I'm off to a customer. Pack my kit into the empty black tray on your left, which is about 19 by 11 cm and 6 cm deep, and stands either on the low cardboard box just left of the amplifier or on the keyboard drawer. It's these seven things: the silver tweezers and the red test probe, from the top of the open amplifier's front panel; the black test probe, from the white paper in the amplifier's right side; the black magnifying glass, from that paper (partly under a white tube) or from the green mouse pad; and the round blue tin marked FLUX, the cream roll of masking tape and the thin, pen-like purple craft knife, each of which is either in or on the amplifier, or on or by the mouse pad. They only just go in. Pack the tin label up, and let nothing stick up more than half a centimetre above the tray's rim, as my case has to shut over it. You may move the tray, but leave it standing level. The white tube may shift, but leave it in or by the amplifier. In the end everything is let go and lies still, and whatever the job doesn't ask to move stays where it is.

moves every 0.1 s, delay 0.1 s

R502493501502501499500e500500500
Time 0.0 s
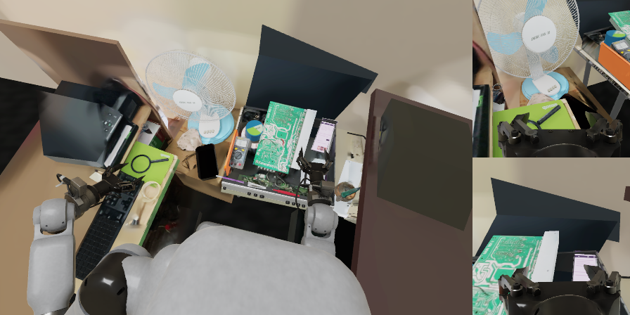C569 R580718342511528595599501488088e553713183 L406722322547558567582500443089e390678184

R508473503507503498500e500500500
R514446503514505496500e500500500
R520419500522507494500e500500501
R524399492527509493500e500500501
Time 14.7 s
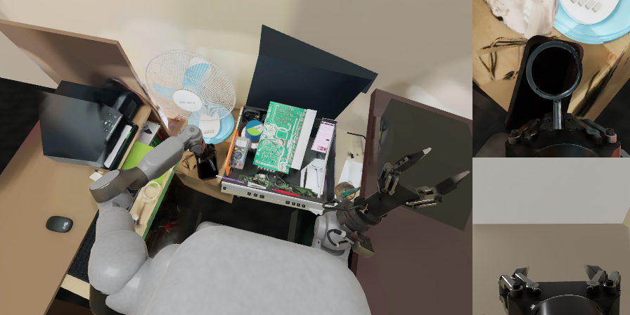C569 R600600283543417535588529461088e553713184 L469793356516599503589484544012e405688287

L500508501
L501508500
L501506500e501496505
L500505500e500495506
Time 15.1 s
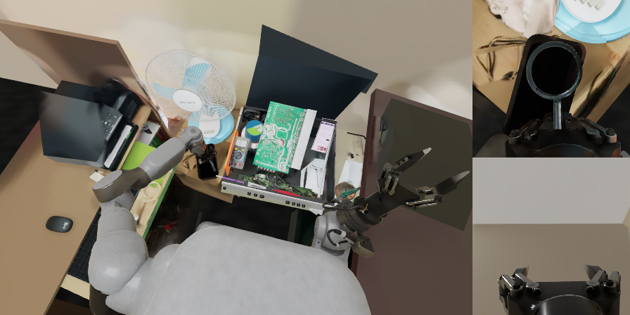C569 R600600283543417535588529461088e553713184 L470797355517599502588484544012e406688287

L498504503
L498503503
L500502502
L501502502
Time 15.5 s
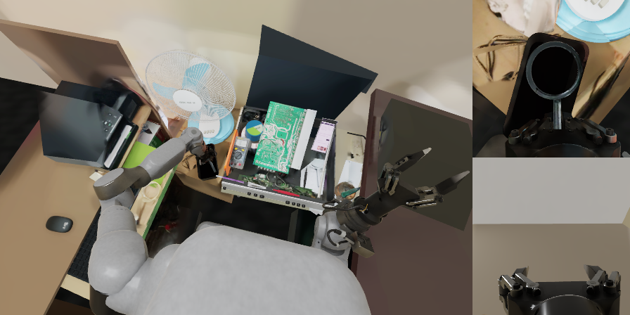C569 R600600283543417535588529461088e553713184 L469798356516599502588485544012e407687288

L502501501
hold
L501499501
L501499501
L501499501
L501499501
L501499501
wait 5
L500502500
L499504500
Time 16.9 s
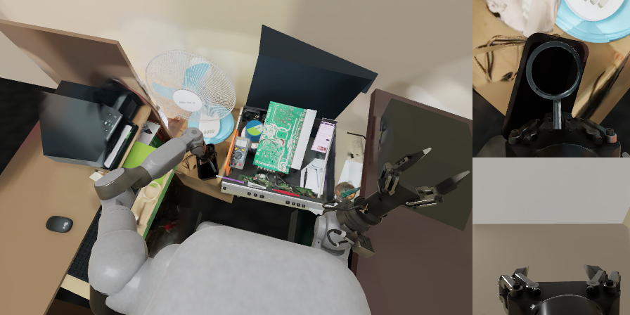C569 R600600283543417535588529461088e553713184 L470799356516599503589484544012e407687288

L498506499
L497506499500501501490
L497507498
L498507497
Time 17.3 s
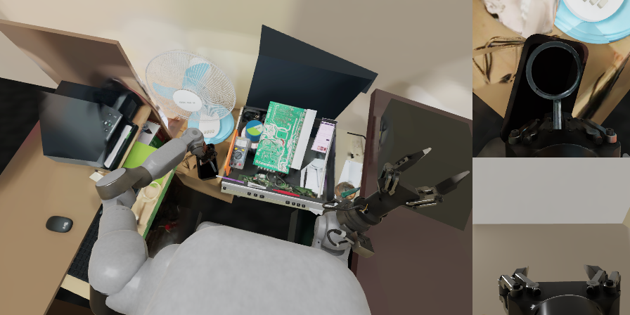C569 R600600283543417535588529461088e553713184 L470800357516599503589484543012e408688289

L497507498e500496504
L497507497e500495505
L495506499
L496506500
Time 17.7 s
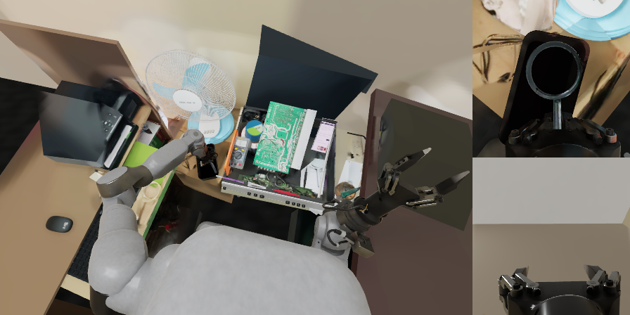C569 R600600283543417535588529461088e553713184 L470802356516599503589484543012e409687290

L497507500
L498506499
L498506499
L498506498
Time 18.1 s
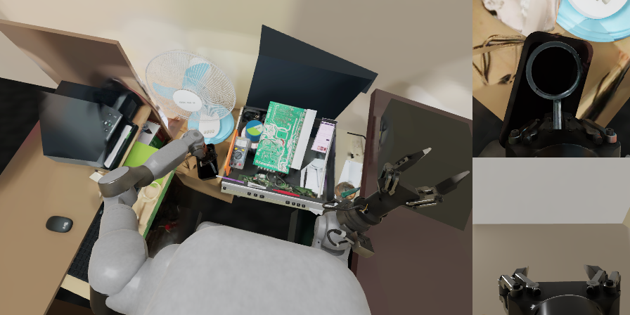C569 R600600283543417535588529461088e553713184 L469804356516599503589484543012e409687290

L498507498e502497504
L497507498e501496505
L496506499
L497506500
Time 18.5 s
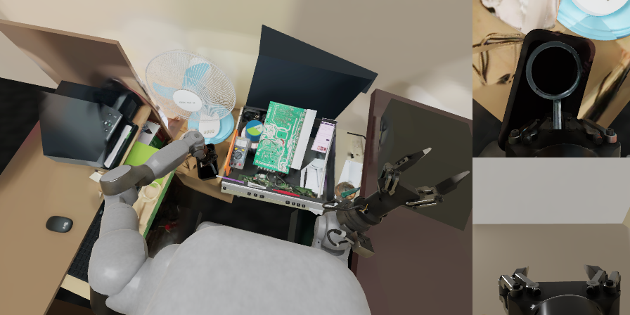C569 R600600283543417535588529461088e553713184 L469806356516599503589484543012e410687291

L499507500
L498506499
L498505499
L497506499
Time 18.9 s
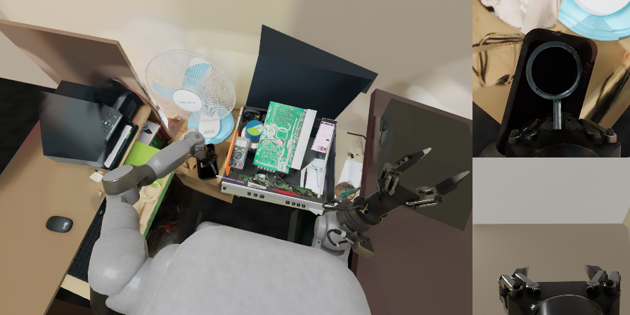C569 R600600283543417535588529461088e553713184 L469808356516599503589484543012e412687291

L498507498
L498506498
L498507498e502497504
L497508498e502496505
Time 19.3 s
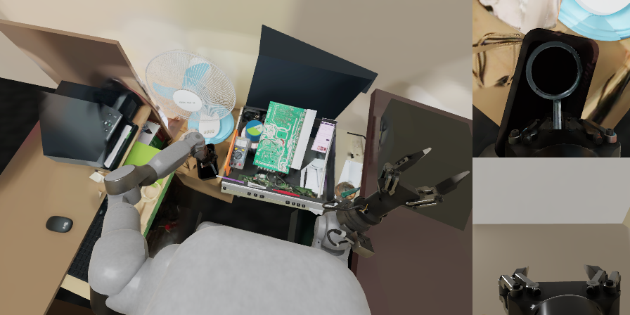C569 R600600283543417535588529461088e553713184 L470810356516599503589484543012e413687292

L496507499
L497505499
L498505499
L498507499
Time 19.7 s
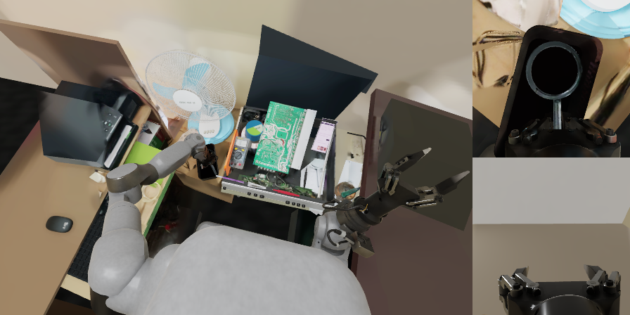C569 R600600283543417535588529461088e553713184 L469812356516599503589484543012e414687293

L498508499
L497506498
L497506498
L497506497
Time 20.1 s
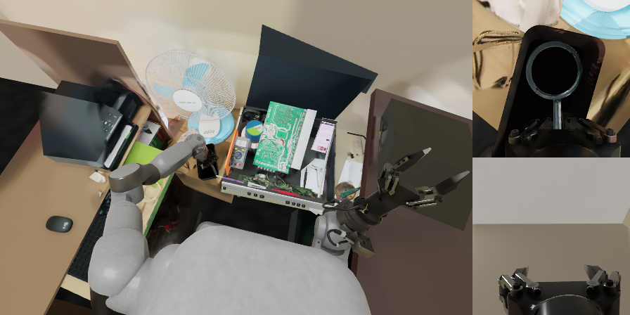C569 R600600283543417535588529461088e553713184 L469814357516599503589484543012e415687293

L498507497
L497507497e503497504
L497506497e502496504
L496504500
